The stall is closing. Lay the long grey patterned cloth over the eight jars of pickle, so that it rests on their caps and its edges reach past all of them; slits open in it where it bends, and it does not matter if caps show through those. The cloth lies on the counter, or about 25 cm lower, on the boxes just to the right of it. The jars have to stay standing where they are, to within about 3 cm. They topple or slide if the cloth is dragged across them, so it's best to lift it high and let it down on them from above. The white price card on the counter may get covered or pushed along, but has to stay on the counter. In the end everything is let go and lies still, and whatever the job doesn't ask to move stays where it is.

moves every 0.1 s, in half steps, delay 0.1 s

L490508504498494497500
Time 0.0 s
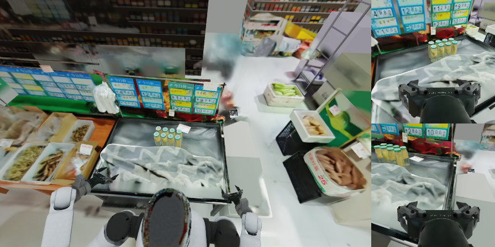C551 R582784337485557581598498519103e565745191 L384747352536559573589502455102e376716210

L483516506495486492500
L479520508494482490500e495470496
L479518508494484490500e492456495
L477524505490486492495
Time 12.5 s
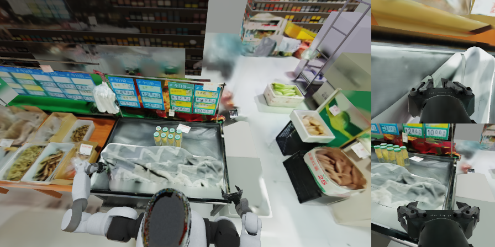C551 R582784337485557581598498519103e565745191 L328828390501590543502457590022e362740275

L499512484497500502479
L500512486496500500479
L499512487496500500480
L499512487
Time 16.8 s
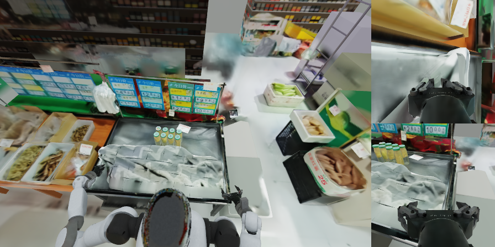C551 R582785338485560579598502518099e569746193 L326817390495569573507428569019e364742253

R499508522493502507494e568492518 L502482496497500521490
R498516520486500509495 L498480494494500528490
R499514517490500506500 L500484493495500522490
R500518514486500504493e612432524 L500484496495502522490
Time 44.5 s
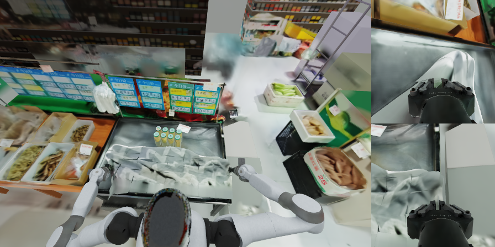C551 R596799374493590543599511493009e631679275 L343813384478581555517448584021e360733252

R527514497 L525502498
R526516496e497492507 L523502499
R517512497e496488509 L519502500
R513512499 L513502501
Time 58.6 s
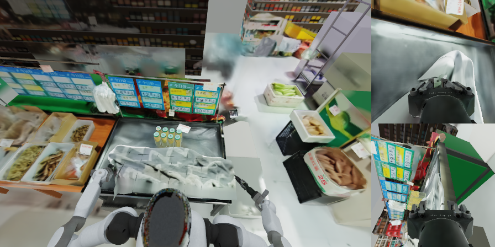C551 R610815366444519581530595498055e618743244 L348814384479581555516447584020e360734251

R479510537
R478506533
R483506525
R487504520
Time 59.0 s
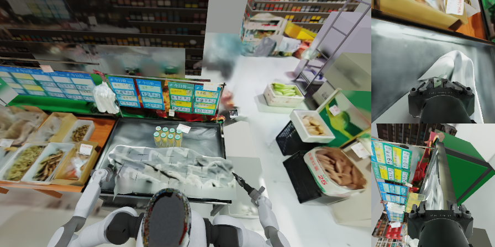C551 R606816372444520581531595497054e618745248 L348814384479581555516447584020e360734251

R489506516e507494519
R492506514e510490520
R495508510
R497504511
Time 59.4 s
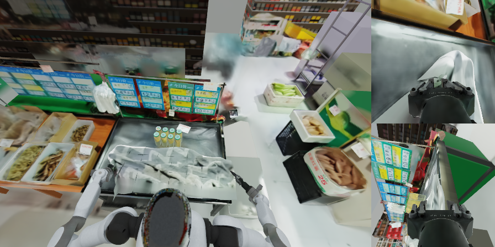C551 R603817376444520580531595498054e618746251 L348814384479581555516447584020e360734251

R497504511
R496504509
R499506503500502500481e507490512
R503506498500500500481e510486512
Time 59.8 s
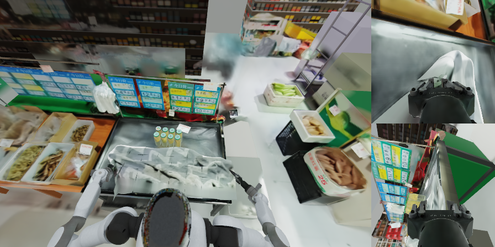C551 R602817378445519581530595498052e618746252 L348814384479581555516447584020e360734251

R504506495499498498460
R507502500499500498461
R504502500500502500471
R504502500500502500490
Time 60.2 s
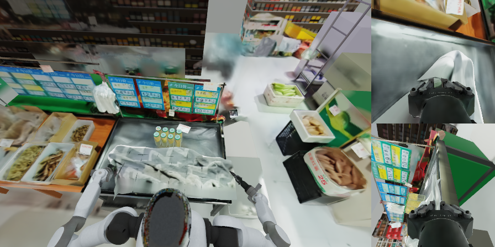C551 R602818377444520581530595498011e619745254 L348814384479581555516447584020e360734251

R504502500500500500490
R504502500499500498490
R503500501
hold
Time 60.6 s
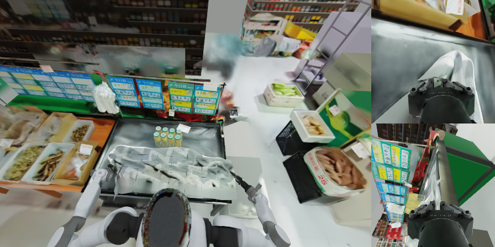C551 R603818377444520581531595498011e619745254 L348814384479581555516447584020e360734251

hold
hold
R496490500 L502492499
R488480500501502497490 L504486500502502499490
R481472500 L506482498
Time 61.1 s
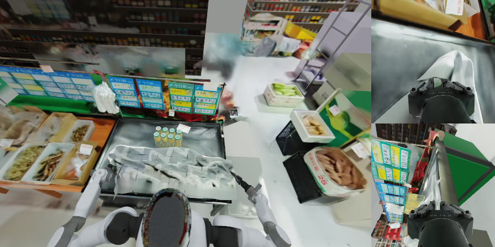C551 R603818377445521581531595497011e620744253 L348813384479581555516447583020e360734251

R476470499501498497490 L507484496
R474470500 L508482497502500499490
R479478501 L506488498
R478480499502500499490e512474497 L505490497
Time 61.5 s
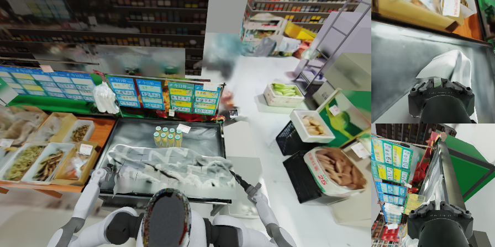C551 R600813377446522581534594497011e622739250 L349809384479580557516446582020e360734250

R476478499e516468495 L507488496501500497490
R469474496499498498490 L508484497
R469476496 L507484496501502497490
R469474496499498498490 L508482497
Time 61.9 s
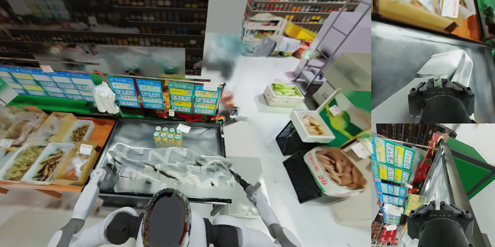C551 R597808377448523582536593497011e625733248 L350806384481579558516445582020e361734249

R477482498 L507490496
R476478499 L508490497502502499490
R475478497500498500490 L510486496
R470472498501498497490 L510482496
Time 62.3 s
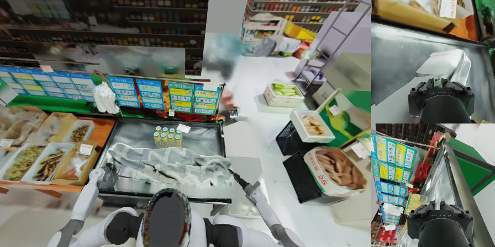C551 R595805378448524582537593496011e626729247 L350804383481579558516444581020e361734248

R470472498 L511480498502502499490
R470472498500498500490 L508482497
R477484498 L507490496
R476482496499500498490 L508486497502500499490
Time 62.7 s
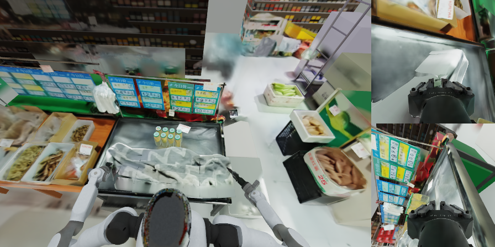C551 R592799378449525582539592497011e628723247 L351799383481578559516443580020e361734246

R476480496 L508484497502500496490
R472472497e507476496 L508480497
R475472497499498498490 L505480497502502499490
R475472497 L508480497
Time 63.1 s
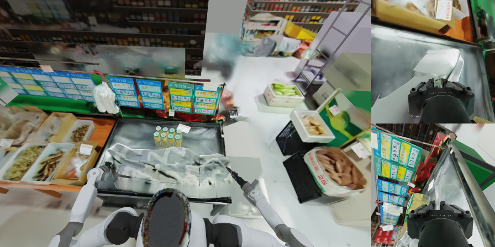C551 R589796378450526583540591495011e630719246 L352796383482578560515441580020e362734245

R476474499502498499490 L508484497
R477476498502500499490 L508484497502502496490
R477476498 L507484496
R475472497499500498490 L505484497503500498490
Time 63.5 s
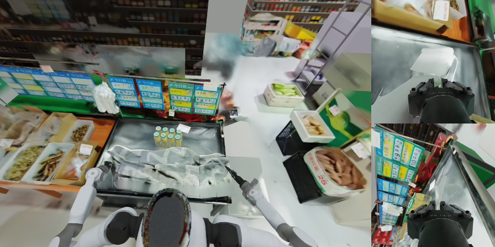C551 R587791378451527583542591495011e631713247 L352793383484577562515440579020e362734244

R476470499 L507480500
R475470497 L508482497502502499490
R475472497499498498490 L506480498502502496490
R475474497 L505484497
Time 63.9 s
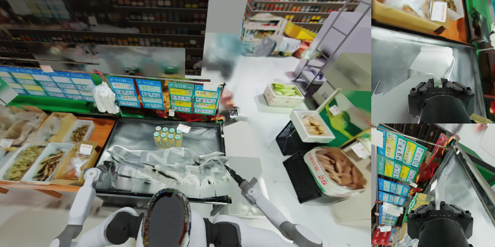C551 R584786378452528583543590494011e633706249 L353789383485576563515438577019e363735243

R480480498502498499490 L503490498
R482482497502500499490 L505488497502502499490
R481478496 L505484497
R476472496499500498490 L503480498503500498490
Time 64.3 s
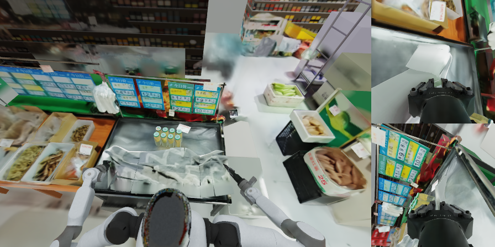C551 R581782378453528584545589495011e633700251 L354786382486575564514437577019e364735242

R476474496 L503478498
R473474495499498498490 L503480498503502498490
R475476494 L504478500
R477476493499500498490 L502478499503500498490
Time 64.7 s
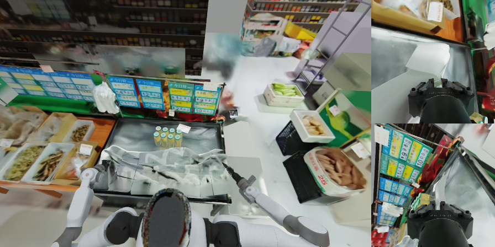C551 R578776378454530584546588494011e633691255 L354782382488574566514436575019e364736241

R482484495e497464518 L502484499
R482480497e496466519 L501486497
R482478497499500498490 L502482499
R477470498 L502476499503502498490
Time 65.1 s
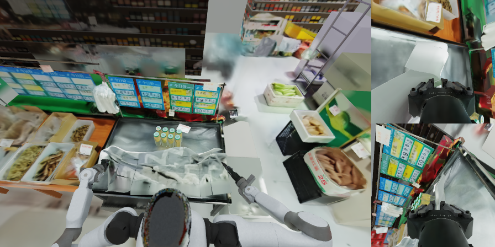C551 R576772378456531584548588493011e633682259 L354779382488574567513435575019e365736240

R476470496 L503476501
R479470497499500498490 L502476499
R479470497 L503476498503500498490
R477470498e495476496 L503474501e510518501
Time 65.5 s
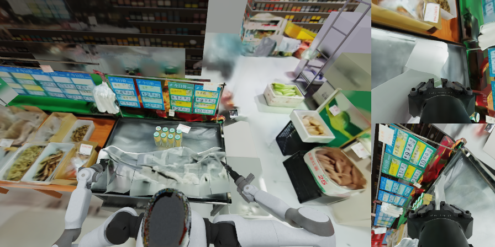C551 R573767377456532584549587492011e631676262 L355774382490572568512433573019e365737240

R485482498e498492489 L500486500e509518504
R487480499502500499490 L500480504503502501490
R489476497 L500476500503502498490
R485468498499500498490 L500470500
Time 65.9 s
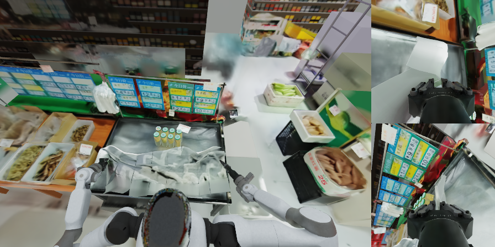C551 R571764377457532584550586492011e630672261 L355772382491572569512432572019e366739240

R486468500499500498490 L500472500503500498490
R486468500501500497490e494482483 L503472501e509518506
R487470499e495488477 L503470501504500500490e510520508
R485466498502502499490 L501470502
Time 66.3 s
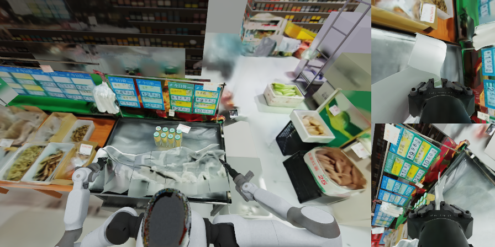C551 R569758377458534584552585492011e629667261 L356767381492571570511431571019e367740241

R488478500 L501480502
R490478499 L501480502503500498490
R493472500e496494479 L501474502e506516510
R490466499e496494472 L498470501e506518513
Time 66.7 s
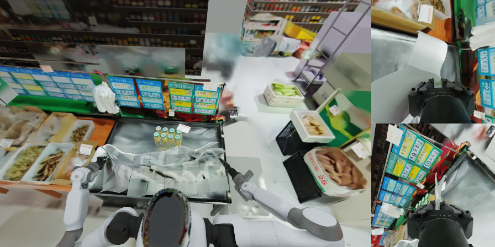C551 R567753377459534585553585491011e627663258 L356763381493570571510429570019e368742241

R488464500 L501468502504502500490
R491466501500502500490 L501470502
R491466501 L500472500
R488466500e496498472 L501470502502500499490
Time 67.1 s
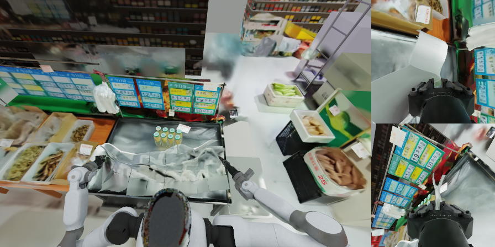C551 R566748377460535585552585490011e626661255 L356759381494569572510428569019e368744243

R491476501e503514472 L501478502
R493474500 L499478503
R494472499 L501474502502500499490
R494466499 L499466503e499504510
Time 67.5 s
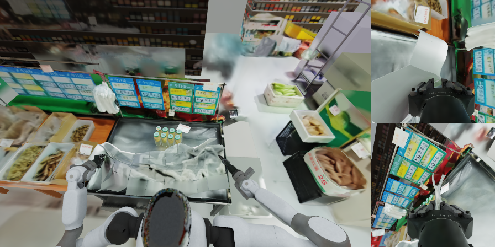C551 R565743377460535585552585490011e626661251 L356755381495569572509428569019e368743244

R496466500501502502490e498504471 L500470500504500500490
R494466502e500512467 L501468502
R491464501 L502470499
R493464500 L501468502502500499490
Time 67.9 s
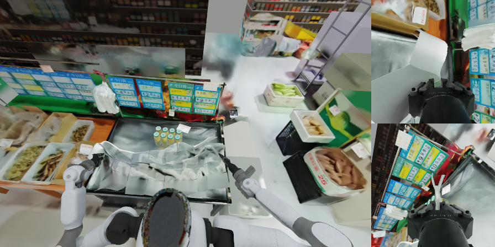C551 R565737377461535585552585490011e624660246 L356750381495568574509427568019e367743246

R497478499 L501478502
R496476500e503518475 L498478501
R496472500502502499490e503524467 L498476501502500499490
R494460502 L497468502
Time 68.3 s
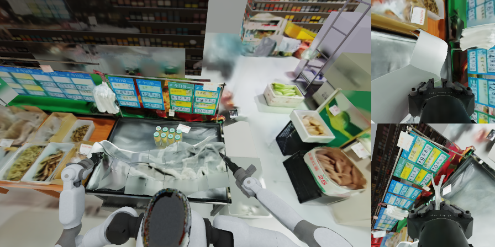C551 R564732377462535585552584489011e623659243 L357745381496567574508426567019e366742247

R496462500 L497470499503500498490
R496464500 L498468501
R496464500e502520473 L498470501e491484501
R496464500e504528469 L498470501504500500490e488482500
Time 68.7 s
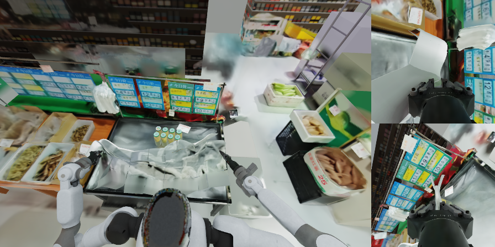C551 R564727377462535586552584489011e622659239 L357741381497566575508426566019e365742249

R494474502 L497482499
R497476502501502502490 L497484499
R496474500 L500478500
R496462500e502522477 L500470500502500499490
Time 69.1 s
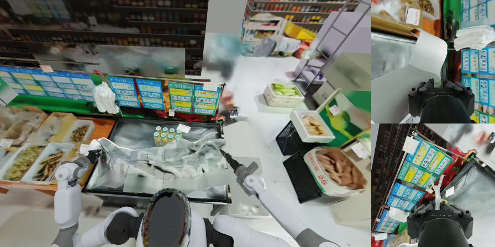C551 R564723377463535586552585488011e623663235 L357737381497565576507425565019e364739249

R496462500e504532476 L498470501
R494460502 L498470501
R496464500 L498470501503498498490
R496464500503502501490 L498468501
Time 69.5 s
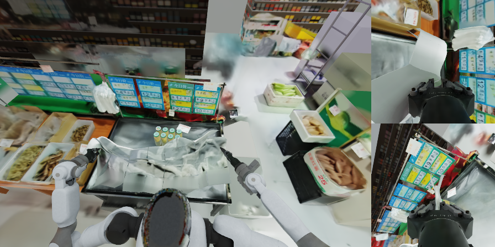C551 R563717377463535586552585488011e623667232 L357732381498565576507424565019e362738251

R497474502 L497480499
R491470501 L498478501
R494472499 L500476500502500499490
R494458502 L498468501
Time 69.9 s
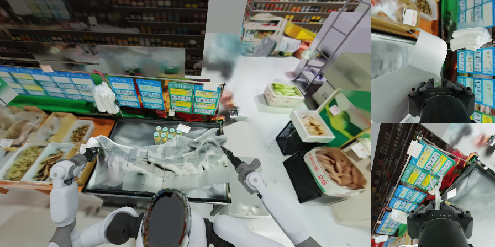C551 R564713377464536586552584487011e626678230 L357728381498564577506423564019e362737252

R495458503 L497470499503500498490e492486505
R496454505 L498470501e493492511
R498456504503502501490 L497472499
R495456503 L500470500502500499490
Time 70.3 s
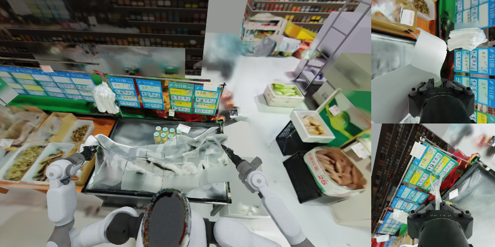C551 R563707377464535586552584487011e629696231 L357723381499563578505423563019e360735254

R494466502 L500480500
R493478500 L498490501
R496486500
R499490503e500498500
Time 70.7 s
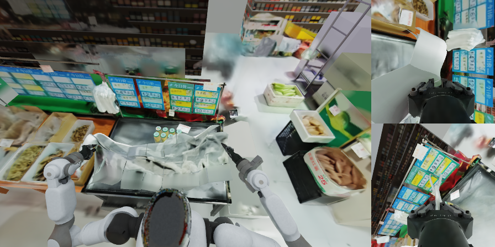C551 R563703377465535587552584487011e630708236 L357720381499563578505422563019e360736256

R501492502e500486493
R501496502e500484493
R501494502e500486493
R501496502e500486493
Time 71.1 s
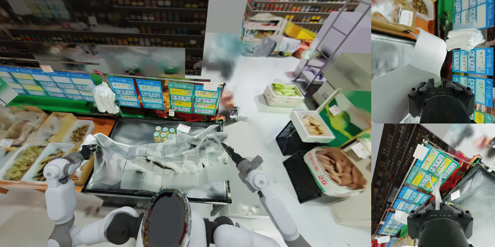C551 R563702377464534587552585488011e630709237 L357719381499562578505422562019e360735257

Re500486493
Re500486493
Re500486493
Re500486493
Re500486493
Re500486493
Re500486493
R502500503 L499490506
R504498507 L496478509
R506498510499500498490 L496472512503500501490
R506498510500500496490 L495474510
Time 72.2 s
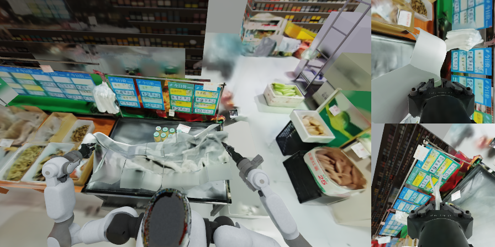C551 R563702378464534587552585488011e630710238 L357716382499562578505422562019e359734259

R505500508 L496476509
R505500508 L497474511502500499490
R504500507499500498490 L496482509
R504500507498500497490 L496482509
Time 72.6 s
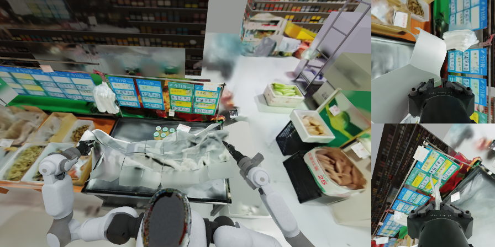C551 R564701380465535587553584488011e631708240 L356711384499561579505421561019e358733263

R504500510 L496478509502500499490
R505498511501500497490 L496474512
R506498510501502497490 L496476512503500501490
R506500510 L496474512
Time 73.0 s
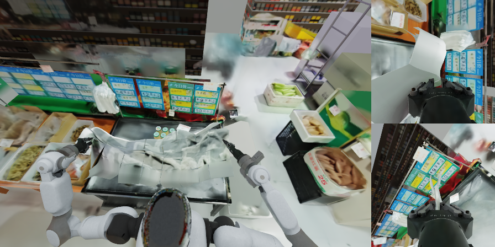C551 R565701382466535587555583487011e631706242 L355706386499560580506420560019e356730267

R506500510498500497490 L496474512
R505502508 L496482509
R505502511 L497484514502500499490
R505500516498500497490 L497482518
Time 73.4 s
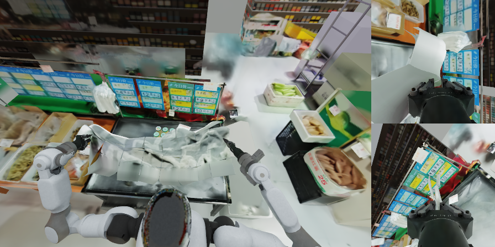C551 R566700384467536587556582487011e632705244 L354701388499559581506419559019e355727270

R507500519 L497478521503500501490
R507502519498502497490 L497478521
R505502518 L497480521503498501490
R505504518498500497490 L497478521
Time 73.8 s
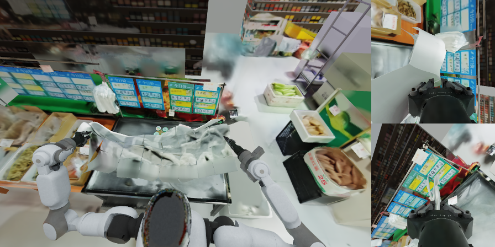C551 R567699388468538587557581486011e633702247 L354696393499558582506418558019e354723273

R504504514 L498486515
R505504516 L498490520
R504504521 L500492526
R504504526 L499492529
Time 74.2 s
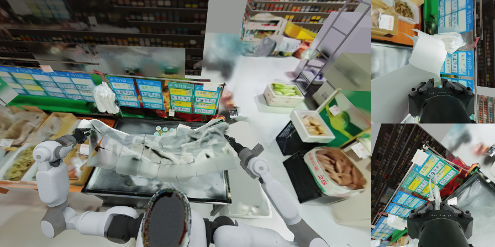C551 R568699392468538587558580486011e633699251 L354694396498557582506418557019e353719275

R504504526 L499490529
R506506525 L499492529
R506506525 L498490530
R506504520 L497494525
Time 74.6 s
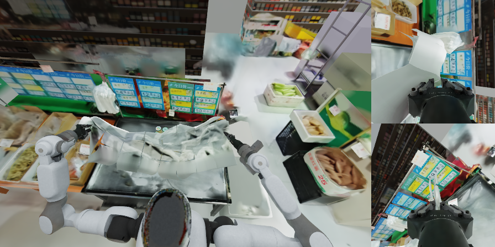C551 R569699396468538587558580486011e634696254 L354692401498557582507418557019e352716277

R504504521 L499496524
R504506526 L501498528
R504506528 L500498531
R505506527 L500500531
